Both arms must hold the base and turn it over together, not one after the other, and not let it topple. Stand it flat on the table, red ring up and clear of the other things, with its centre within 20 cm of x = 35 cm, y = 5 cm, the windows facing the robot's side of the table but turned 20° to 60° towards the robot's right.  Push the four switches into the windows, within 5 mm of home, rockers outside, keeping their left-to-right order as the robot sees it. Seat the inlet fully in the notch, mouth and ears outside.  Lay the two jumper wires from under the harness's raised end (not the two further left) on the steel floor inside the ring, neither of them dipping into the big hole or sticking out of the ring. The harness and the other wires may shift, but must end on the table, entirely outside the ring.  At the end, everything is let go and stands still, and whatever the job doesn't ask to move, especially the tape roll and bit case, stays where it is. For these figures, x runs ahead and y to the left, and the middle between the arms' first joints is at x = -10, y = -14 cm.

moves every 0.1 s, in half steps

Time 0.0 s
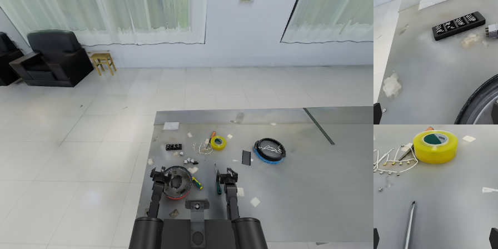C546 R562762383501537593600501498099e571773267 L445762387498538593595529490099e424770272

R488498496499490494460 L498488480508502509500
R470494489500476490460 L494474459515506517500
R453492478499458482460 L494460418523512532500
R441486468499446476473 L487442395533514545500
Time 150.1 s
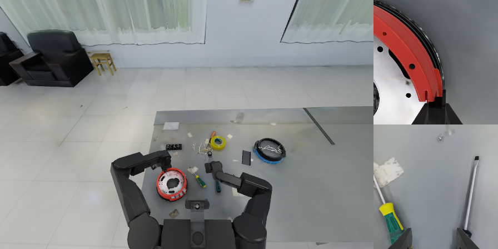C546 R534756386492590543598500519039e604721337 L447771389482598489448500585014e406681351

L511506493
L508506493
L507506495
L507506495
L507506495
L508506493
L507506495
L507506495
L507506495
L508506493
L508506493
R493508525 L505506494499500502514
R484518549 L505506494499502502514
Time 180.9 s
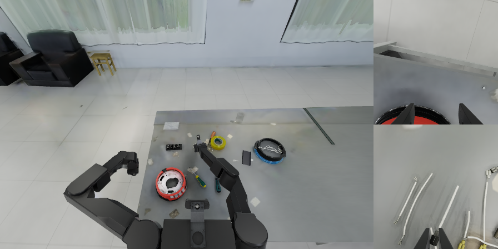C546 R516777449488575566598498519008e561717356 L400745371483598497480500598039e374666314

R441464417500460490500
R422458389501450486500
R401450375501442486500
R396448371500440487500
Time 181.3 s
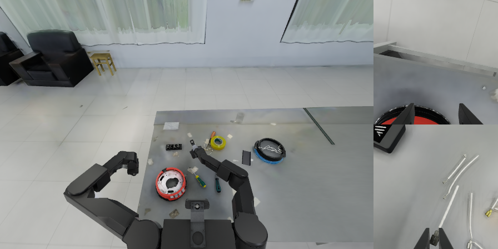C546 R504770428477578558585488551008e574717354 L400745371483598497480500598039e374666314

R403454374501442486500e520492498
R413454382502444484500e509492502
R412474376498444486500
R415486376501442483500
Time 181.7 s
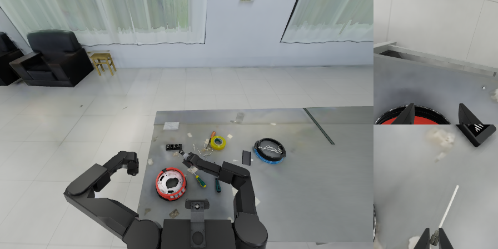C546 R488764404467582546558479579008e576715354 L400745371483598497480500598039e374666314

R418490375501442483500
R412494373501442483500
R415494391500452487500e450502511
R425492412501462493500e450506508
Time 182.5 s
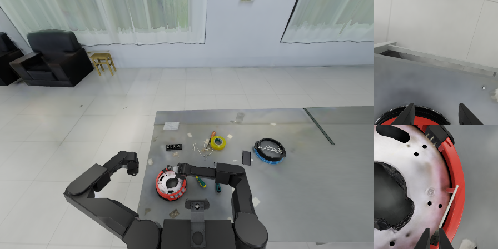C546 R474763381462587533521473594008e569713356 L400745371483598497480500598040e374666314

R489502491
R489502491
R489500491
R489500494
R494500495
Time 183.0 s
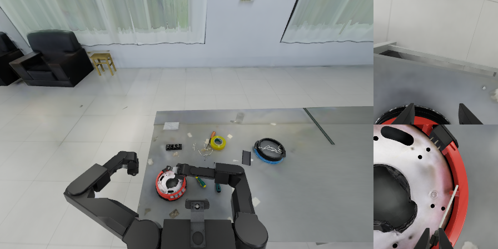C546 R472763380462586533520473594008e568713357 L400745371483598497480500598040e374666314

hold
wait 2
R498508499
R497514500
R494528501
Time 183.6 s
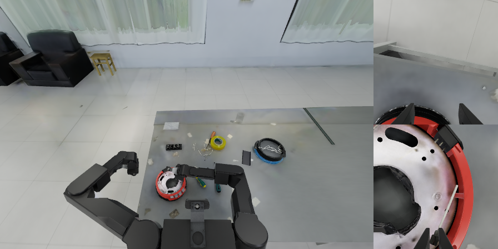C546 R471765379461586532519473594008e568714356 L400745371483598497480500598040e374666314

R495538503
R497544507
R500542510
R501530511
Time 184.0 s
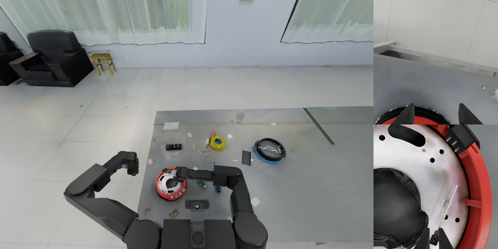C546 R469771378460586532519473595008e566717356 L400745371483598497480500598040e374666314

R500522513
R498520516
R498518516
R499520514
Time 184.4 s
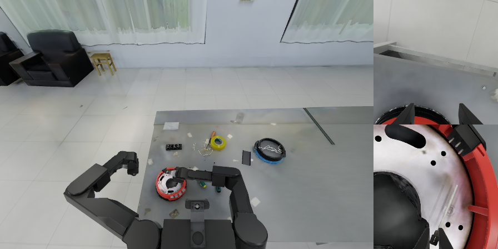C546 R468774379460586532519474595008e564718355 L400745371483598497480500598040e374666314

R502516514
R500514516
R499514514
R500514513
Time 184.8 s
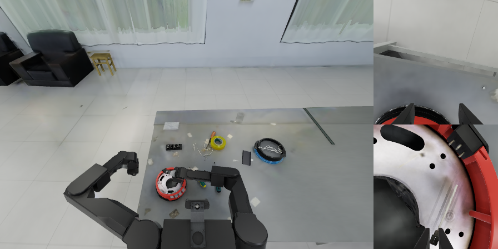C546 R467775380460586532519474595008e562719355 L400745371483598497480500598040e374666314

R504510511
R507506511
R507504511500502497514
R507504511500502497507
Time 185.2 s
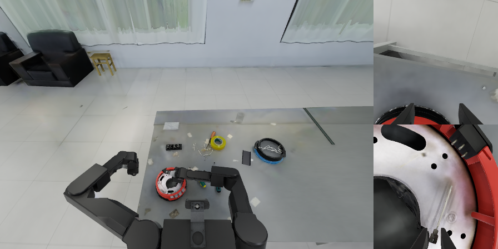C546 R467776380461586532518474595014e562719355 L400745371483598497480500598040e374666314

R506504512
R504502508
R502500504
hold
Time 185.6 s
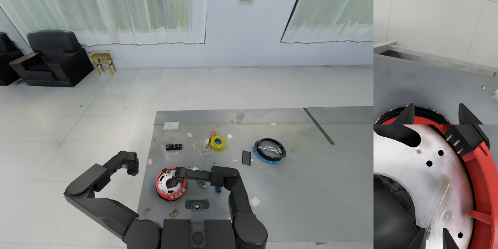C546 R467777381462587532519474595015e562719355 L400745371483598497480500598040e374666314

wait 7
R500488500
R501476498
R501448496
R504426495
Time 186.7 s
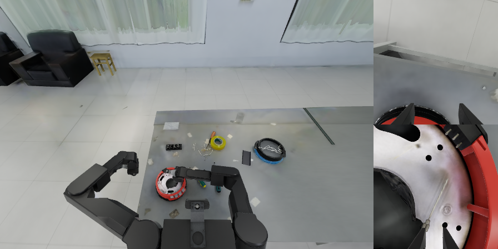C546 R468774380465588531519474595015e563718356 L400745371483598497480500598040e374666314

R517424488499506507525
R539442483497516507525
R579446468490530510515
R600438455484540510500
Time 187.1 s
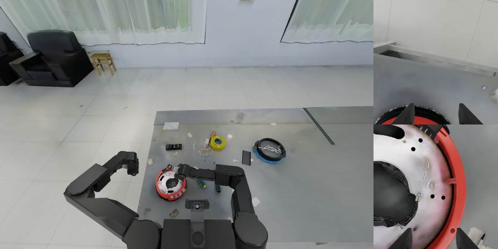C546 R475763379467588534533477592039e569715356 L400745371483598497480500598040e374666314

R608434438483540515500
R604436434485540516500
R608450432484542513500
R612458436487544513500e586488466
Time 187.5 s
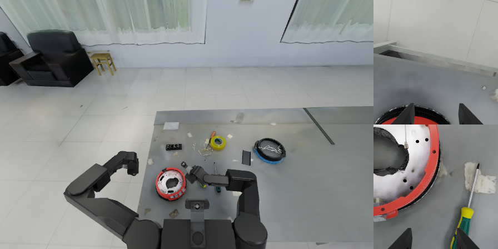C546 R499752368473590533568494573040e587719349 L400745371483598497480500598040e374666314

R590468449491534511500e572474478
R572476458493522505500
R534486473498508503500
R516492487
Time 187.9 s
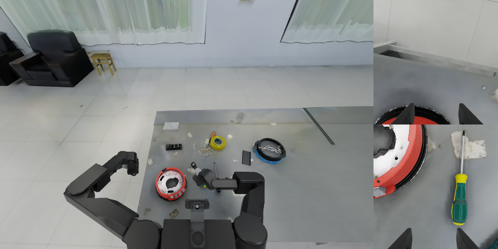C546 R509749362474591533578500563040e595716346 L400745371483598497480500598040e374666314

R511496496e511488499
R510496497e511488499
R512496494
R508496499
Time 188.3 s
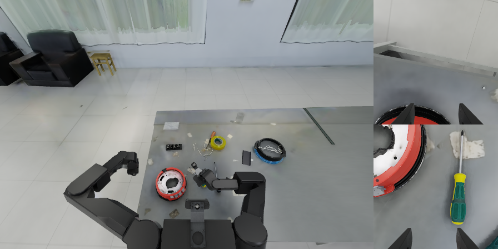C546 R510748362474591534578499563040e595715346 L400745371483598497480500598040e374666314

R504496498
hold
hold
hold
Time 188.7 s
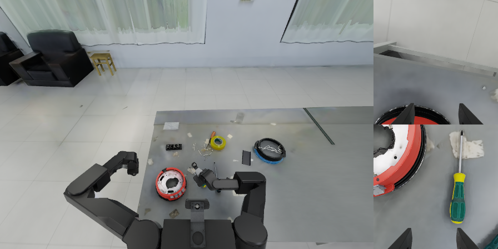C546 R511748361474590534578499563040e595715346 L400745371483598497480500598040e374666314

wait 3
R480506509498494499495
R458508518498486499495
R419514540498480499492
R384520553498472499492e410474551
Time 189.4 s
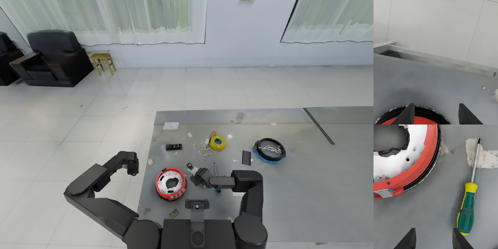C546 R501751363470591527568501573030e590714349 L400745371483598497480500598040e374666314

R373528563498472499492e396468553
R387536568501474493492
R392556562497478495493
R391566556497476495500
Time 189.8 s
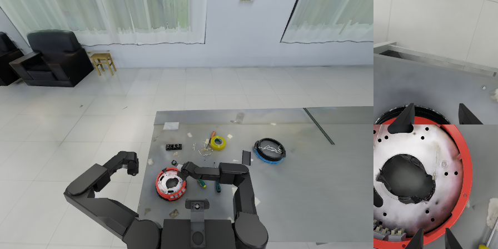C546 R480755372465591521551499586019e574710356 L400745371483598497480500598040e374666314

R414566547497484495500
R439564541498492493500
R471552523
R488540511
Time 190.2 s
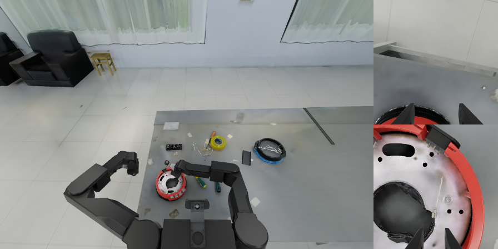C546 R468765379466592517542499591019e561711358 L400745371483598497480500598040e374666314

R493526499
R493518497
R491510498
R490508497
R490508497
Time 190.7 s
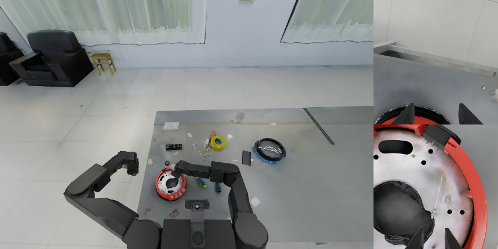C546 R469767379467593517543499590019e561712358 L400745371483598497480500598040e374666314

R490508497
R490506497
R493502499
hold
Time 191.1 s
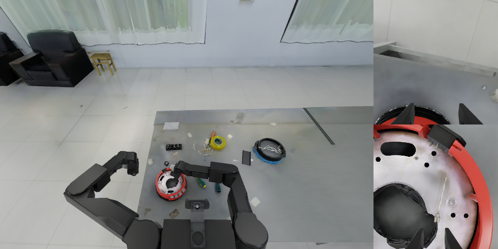C546 R467768379467593516542500591019e559713358 L400745371483598497480500598040e374666314

hold
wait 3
R499518502495502491500
R500538503491504483500
R498544503489506481500
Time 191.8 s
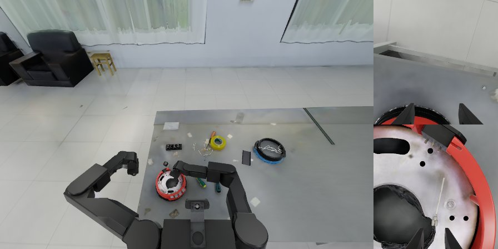C546 R467772380473595514544499590019e556713358 L400745371483598497480500598040e374666314

R502542501489506481500
R505534504493504487500
R503528502495502493500
R503524500
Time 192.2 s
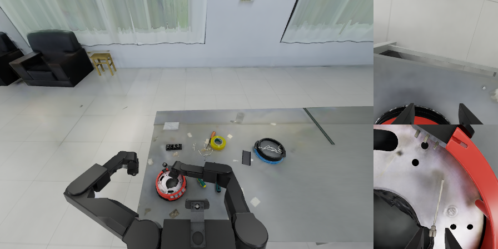C546 R467777381481597511545499589019e551714358 L400745371483598497480500598040e374666314

R504520498
R501514496
R500510497
R500510497e493492502
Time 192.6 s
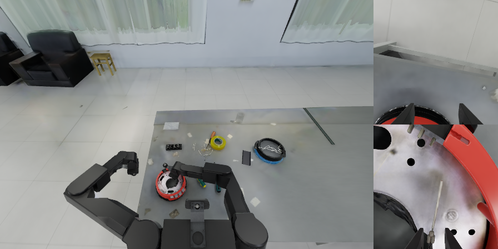C546 R467780380481598510546499589019e550714357 L400745371483598497480500598040e374666314

R500510497e493492502
R503504500
R502504501
R503502502498502499495
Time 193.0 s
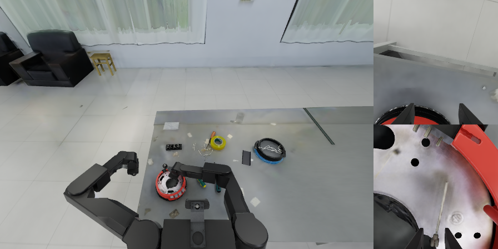C546 R467781380481598510545500589017e550714357 L400745371483598497480500598040e374666314

R503502502500502497495
R506502502500502497493
R506502502500500500495
R506504502498500499495
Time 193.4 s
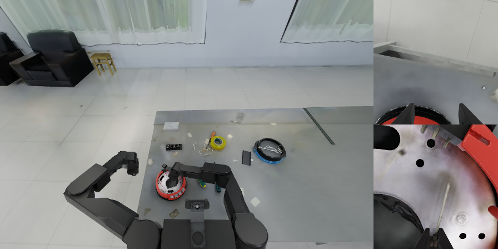C546 R466781379480598510545500589007e549714358 L400745371483598497480500598040e374666314

R507504503500502497495
R507504503501502498495
R507504503501502498495
R503502502500500500495
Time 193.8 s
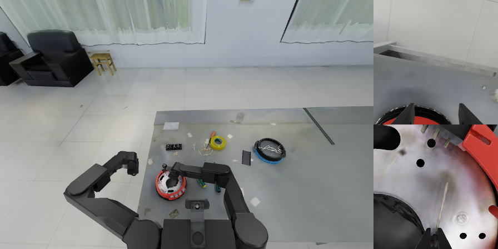C546 R466781380481598510545500589006e549714358 L400745371483598497480500598040e374666314

R503500502500500500506
R503500502
R503496502
R502492501
R498492506
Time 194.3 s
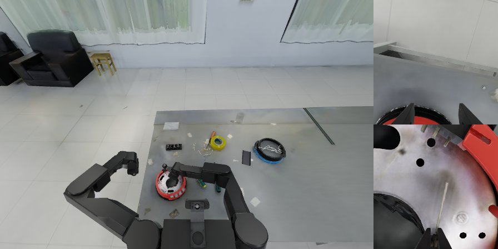C546 R466781380481598510545500589006e549713358 L400745371483598497480500598040e374666314

R494492511
R492492514
R487494513
R485496509
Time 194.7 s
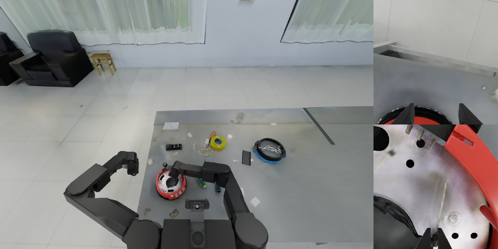C546 R467781383482598510546499589006e548713358 L400745371483598497480500598040e374666314

R486498504
R488498498
R490498497
R490496497499500502514
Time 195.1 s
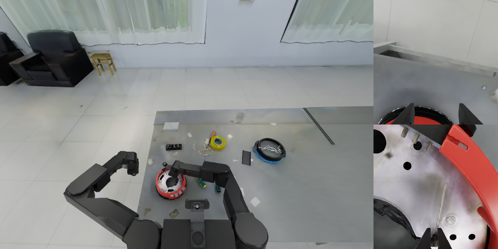C546 R467781383482598511546498589008e548712358 L400745371483598497480500598040e374666314

R490498497499498502509
R489498494499498502505
R486498489
R486498489
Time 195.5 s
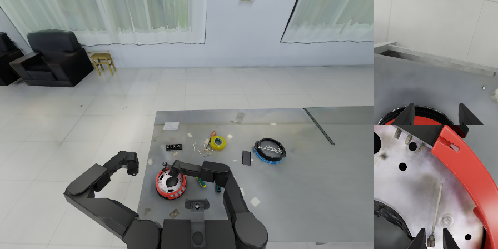C546 R467781384483598511546498589015e547712358 L400745371483598497480500598040e374666314

R487498490
R495498496
hold
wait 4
R501486498
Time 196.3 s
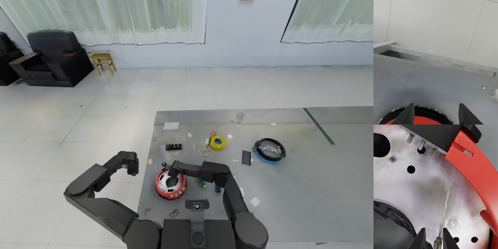C546 R465781383482598510546499589015e547712358 L400745371483598497480500598040e374666314

R501474498
R504448501
R500424503
R522420502508504506525
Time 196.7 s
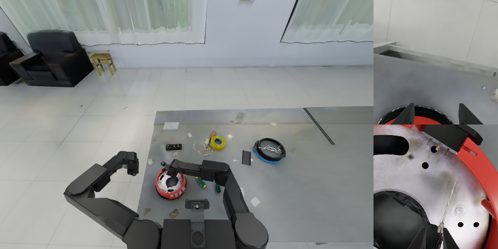C546 R465773381483598509546500589020e549709359 L400745371483598497480500598040e374666314

R549440493508510509525
R588440470508516509514
R605426456511522512500e623476496
R608420438513520516500e628472490
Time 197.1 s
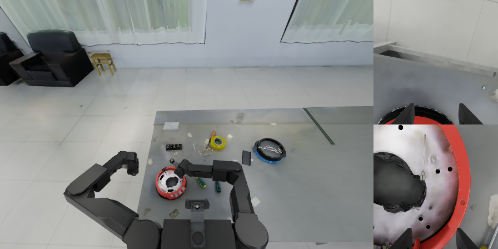C546 R482762377479596517562500578039e567707358 L400745371483598497480500598040e374666314

R611422435514518514500
R615434433514518514500
R619448431513520513500
R599462441511516512500
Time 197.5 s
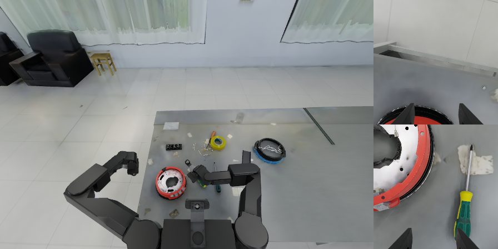C546 R504751367476592530576499565039e588704354 L400745371483598497480500598040e374666314

R572474448507510511500
R535484469503504505500e533482488
R514490488e514480498
R507492498
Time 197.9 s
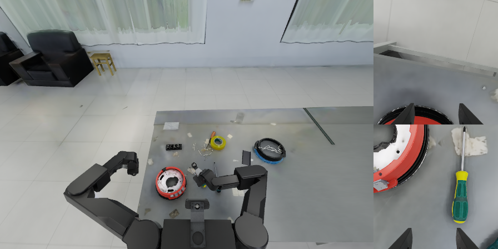C546 R510749361474591531578501562039e595703350 L400745371483598497480500598040e374666314

R503490502
R502492501
R503492502
R503492502
R504496501
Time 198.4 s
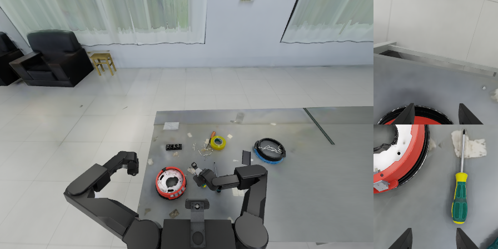C546 R510748361473591532578501563039e595703351 L400745371483598497480500598040e374666314

R504498501
R504500501
hold
hold
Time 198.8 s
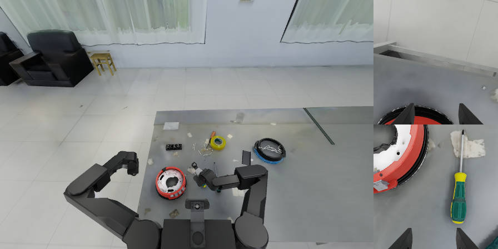C546 R510748362473591533578500563039e595702350 L400745371483598497480500598040e374666314

hold
hold
hold
hold
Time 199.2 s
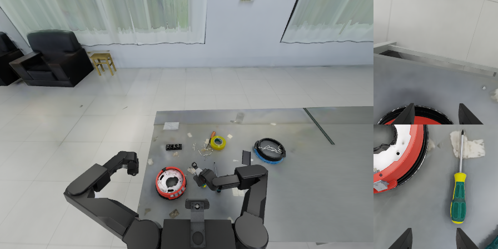C546 R511748362473591533578500563039e595702350 L400745371483598497480500598040e374666314

hold
hold
hold
hold
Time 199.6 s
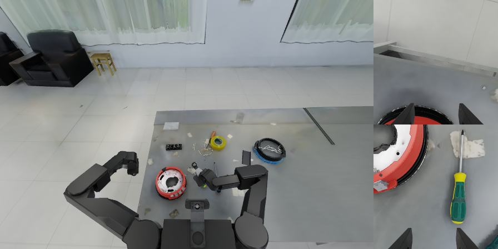C546 R511748362473591533578500563039e595702350 L400745371483598497480500598040e374666314

hold
hold
hold
hold
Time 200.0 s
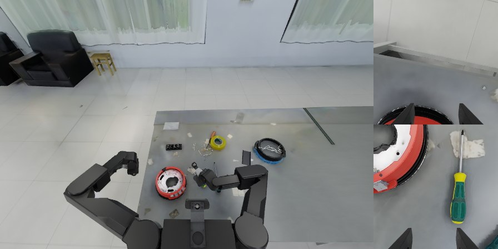C546 R511748362473591533578500563039e595702350 L400745371483598497480500598040e374666314

done
